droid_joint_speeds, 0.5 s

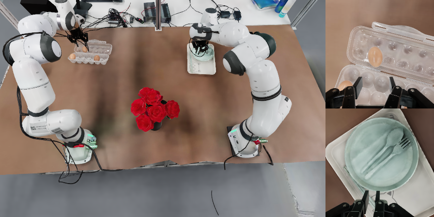R joints 43 40 -29 -95 25 129 40, 640 -296 83, -2 3 -100, -59 -80 -1, 18. L joints 7 39 -6 -86 9 124 -10, 709 585 114, -1 5 -100, 15 -99 -5, 55. Camera -301 24 1160, 40 -3 -91, -4 -100 1

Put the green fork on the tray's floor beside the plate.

[0.01, 0.06, -0.12, 0.05, 0.10, -0.06, 0.57, 0.80, 0.01, 0.11, 0.01, 0.18, 0.00, -0.06, -0.04, 0.37]
